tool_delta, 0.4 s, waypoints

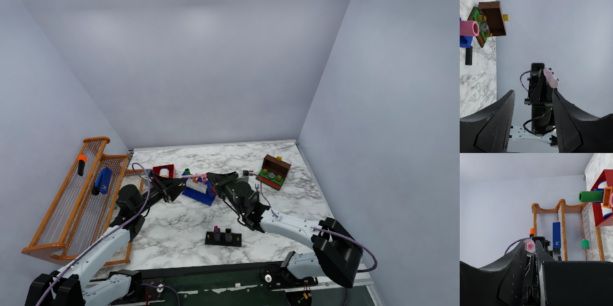R -94 599 428, -54 0 84, -1 100 0, 11. L -203 621 405, 68 4 73, 1 -100 5, 43. Camera 879, -1 74 68, 100 2 0

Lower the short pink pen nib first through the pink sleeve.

R500500500500500500489 L504521515495502503501
